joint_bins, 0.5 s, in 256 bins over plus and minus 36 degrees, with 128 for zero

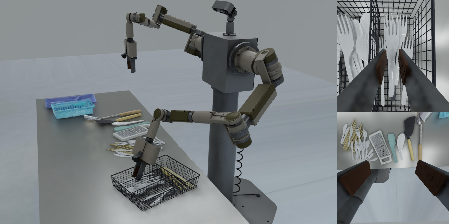R joints 22 36 -106 -72 -104 -124, 426 -388 382, -1 -1 -100, -4 -100 1, 84. L joints 27 61 -89 -41 75 -87, 585 269 42, 40 13 -91, 31 -95 0, 21. Camera 952 1671 878, -33 -88 -34, -94 35 0

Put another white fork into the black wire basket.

128 128 128 128 128 128 255 122 126 122 123 132 130 64
